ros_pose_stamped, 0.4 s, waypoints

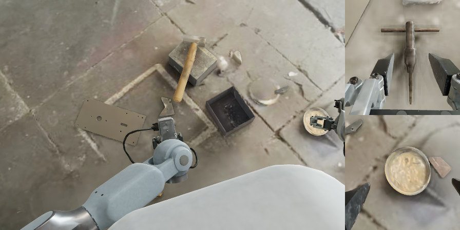R 243 -536 96, 37 -18 -91, -43 -90 0, 101. L 366 -45 25, 41 -5 -91, -12 -99 0, 44. Camera 94 21 1195, 28 -9 -96, -31 -95 0
right_pose: {position: {x: 0.2434, y: -0.5365, z: 0.0965}, orientation: {x: 0.954, y: -0.214, z: 0.202, w: 0.047}}
right_gripper: {position: 0.1011}
left_pose: {position: {x: 0.3663, y: -0.0455, z: 0.0252}, orientation: {x: 0.976, y: -0.061, z: 0.208, w: 0.013}}
left_gripper: {position: 0.0444}

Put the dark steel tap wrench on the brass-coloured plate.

right_gripper: {position: 0.1014}
left_pose: {position: {x: 0.3696, y: -0.0449, z: 0.0127}, orientation: {x: 0.976, y: -0.061, z: 0.208, w: 0.012}}
left_gripper: {position: 0.0000}
